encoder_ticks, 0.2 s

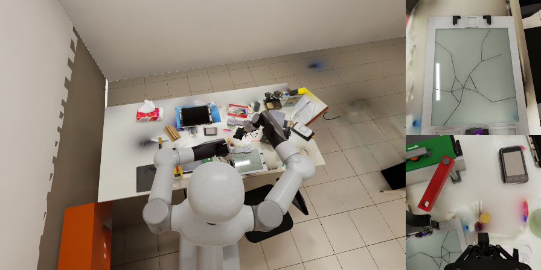R joints 89 40 -98 -63 38 20 67, 533 -173 136, 5 47 -88, 99 -10 0, 0. L joints -78 -1 102 -68 -67 52 -16, 392 -162 27, 4 -37 -93, -99 -14 1, 19. Camera -80 33 1331, 46 1 -89, 0 -100 -1
3065,2509,934,1333,2476,2279,2811,0,1160,2032,3209,1275,1285,2638,1864,19

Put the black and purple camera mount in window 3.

3065,2509,934,1333,2476,2279,2811,0,1158,2035,3204,1265,1284,2643,1872,13
